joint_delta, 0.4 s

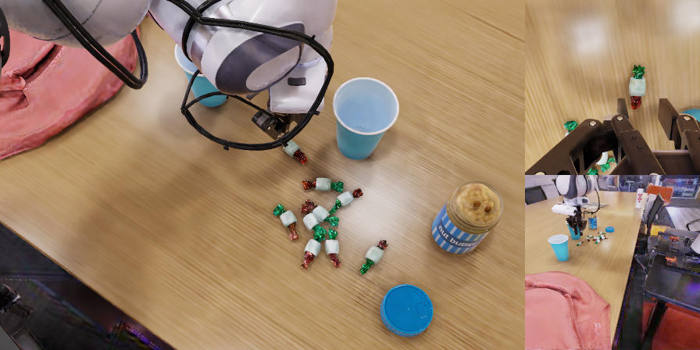R joints 10 51 -12 -94 12 144 82, 668 -16 81, -2 -3 -100, 100 -2 -2, 34. Camera 299 -316 921, 30 30 -91, 70 -72 0

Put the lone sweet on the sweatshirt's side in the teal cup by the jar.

R482510517504511516474500
